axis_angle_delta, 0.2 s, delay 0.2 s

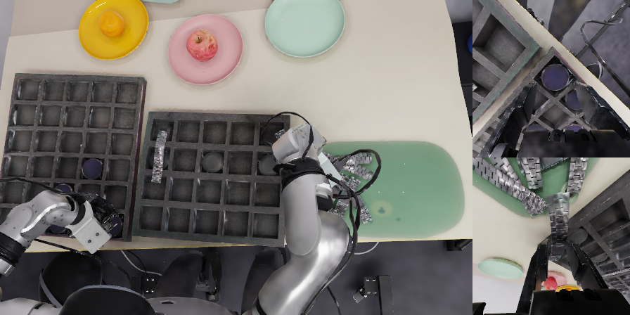R 330 -204 83, 11 4 -99, -65 76 -4, 26. L 189 223 53, -14 -11 -98, -68 73 1, 58. Camera 147 -203 867, 22 16 -96, 2 -99 -16

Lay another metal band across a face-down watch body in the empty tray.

right position: 0.1 5.9 1.0; rotation: 0.13 -0.05 -0.99 10.3; gripper: 0.8
left rotation: 0.42 -0.53 0.73 0.1; gripper: 5.8
